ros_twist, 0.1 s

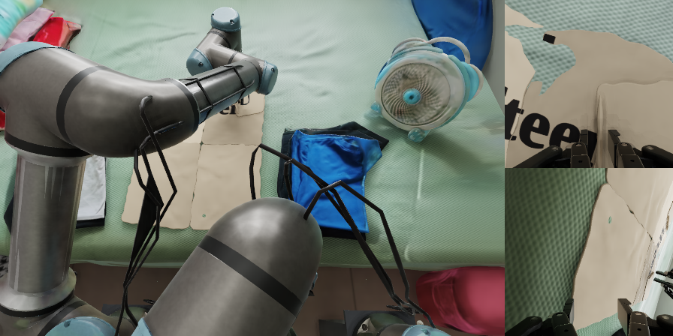R 279 51 36, 82 -1 -57, 54 31 78, 51. L 735 89 35, 0 0 -100, 28 -96 0, 25. Camera 79 0 814, 45 2 -89, 2 -100 -1

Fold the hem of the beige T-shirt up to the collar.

right_twist: {linear: {x: 0.000, y: 0.000, z: 0.000}, angular: {x: 0.00, y: 0.00, z: 0.00}}
right_gripper: {position: 0.052}
left_twist: {linear: {x: -0.002, y: -0.001, z: -0.007}, angular: {x: 0.00, y: 0.00, z: 0.00}}
left_gripper: {position: 0.025}
